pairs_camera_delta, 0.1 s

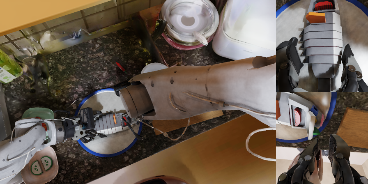R 11 96 744, -1 34 94, 89 -42 16, 19. L -136 125 786, 81 -5 58, 22 95 -22, 74. Camera 812, 0 -33 -94

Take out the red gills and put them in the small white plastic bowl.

R: position x=-16 y=-3 z=-7 rotation rx=+0.3 ry=+1.6 rz=+3.7 grip=-2 | L: position x=+0 y=+0 z=+0 grip=-41
